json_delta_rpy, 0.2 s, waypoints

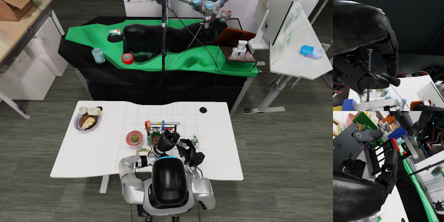R 285 -89 175, 50 74 45, 85 -52 -10, 28, tips -9 70 128, 0 108 126, -44 50 62. L 316 -68 238, 81 -53 -25, 19 64 -74, 11, tips -14 -78 124, -12 -99 123, -52 -47 58. Camera -146 11 1138, 57 -3 -82, -7 -100 -1

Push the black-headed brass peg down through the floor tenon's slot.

{"right": {"position": {"x": -0.9, "y": -2.6, "z": 11.8}, "rotation": {"roll": 8.7, "pitch": 1.7, "yaw": -2.2}, "grip": 0.24, "thumb": {"thumb_x": 0.0, "thumb_y": -0.1, "thumb_z": 0.0}, "index": {"index_x": 0.0, "index_y": 0.1, "index_z": 0.0}}, "left": {"position": {"x": -2.2, "y": -2.9, "z": 2.9}, "rotation": {"roll": -0.6, "pitch": -0.2, "yaw": -0.5}, "grip": 0.00, "index": {"index_x": -0.1, "index_y": -0.2, "index_z": 0.1}}}
